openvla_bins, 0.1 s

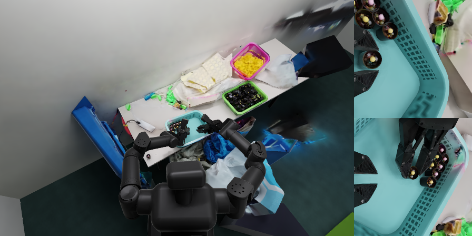R 173 86 1483, -55 16 82, 45 -77 45, 17. L 68 83 1525, 20 -24 95, 96 25 -14, 35. Camera 1388, 0 -51 -86

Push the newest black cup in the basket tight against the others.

128 128 128 128 128 128 39 128 127 126 128 128 128 91
